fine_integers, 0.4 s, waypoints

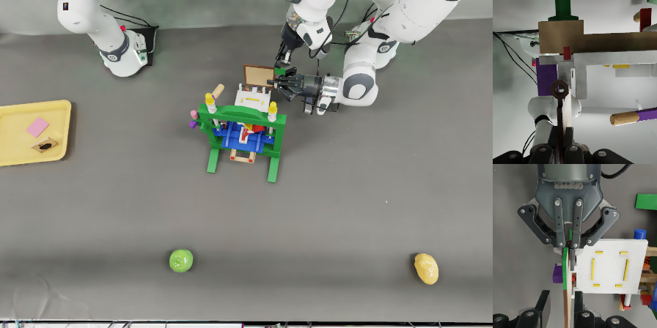R 224 110 281, -5 -28 -96, 98 -17 0, 22. L 220 91 169, -19 -98 0, 98 -19 0, 5. Camera 827 39 1061, -32 -4 -95, 0 100 -4
22376,11026,28145,22492,18852,-3299,2172,21972,9102,16919,13479,11121,-13475,461

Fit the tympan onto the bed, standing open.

22374,11019,28142,22499,18839,-3288,2250,22180,8883,16875,13457,11154,-13445,0
